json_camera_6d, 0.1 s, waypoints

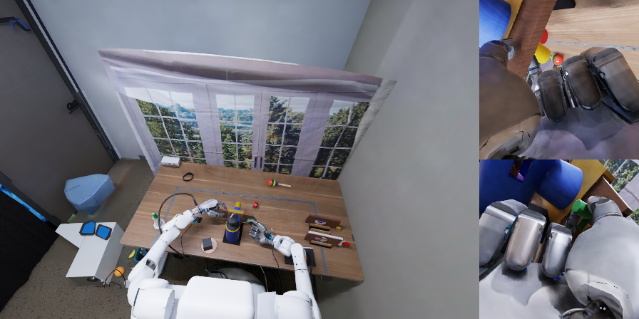R 55 379 1259, -79 -60 10, 37 -59 -72, 14, tips -41 -157 224, -39 -178 224, -17 -148 123, 4 -150 118, 19 -160 112. L -89 335 1284, 73 57 38, 18 -70 69, 9, tips -63 150 220, -64 169 221, -34 144 124, -13 145 122, 3 152 113. Camera 1280, 4 -69 -72
{"right": {"position": [0.055, 0.379, 1.259], "rotation": [-0.490, 0.532, -0.691, 0.367, -0.593, -0.717], "gripper": 0.014, "thumb": [-0.041, -0.157, 0.224], "index": [-0.039, -0.178, 0.224], "middle": [-0.017, -0.148, 0.123], "ring": [0.004, -0.150, 0.118], "little": [0.019, -0.160, 0.112]}, "left": {"position": [-0.089, 0.335, 1.284], "rotation": [-0.659, 0.432, 0.615, 0.182, -0.702, 0.688], "gripper": 0.009, "thumb": [-0.063, 0.150, 0.220], "index": [-0.064, 0.169, 0.221], "middle": [-0.034, 0.144, 0.124], "ring": [-0.013, 0.145, 0.122], "little": [0.003, 0.152, 0.113]}}

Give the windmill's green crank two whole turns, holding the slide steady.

{"right": {"position": [0.055, 0.379, 1.259], "rotation": [-0.484, 0.536, -0.692, 0.364, -0.596, -0.716], "gripper": 0.000, "thumb": [-0.041, -0.157, 0.224], "index": [-0.039, -0.178, 0.224], "middle": [-0.017, -0.148, 0.123], "ring": [0.004, -0.150, 0.118], "little": [0.019, -0.160, 0.112]}, "left": {"position": [-0.090, 0.335, 1.285], "rotation": [-0.659, 0.435, 0.614, 0.181, -0.700, 0.690], "gripper": 0.000, "thumb": [-0.063, 0.150, 0.220], "index": [-0.064, 0.169, 0.221], "middle": [-0.034, 0.144, 0.124], "ring": [-0.013, 0.145, 0.122], "little": [0.003, 0.152, 0.113]}}
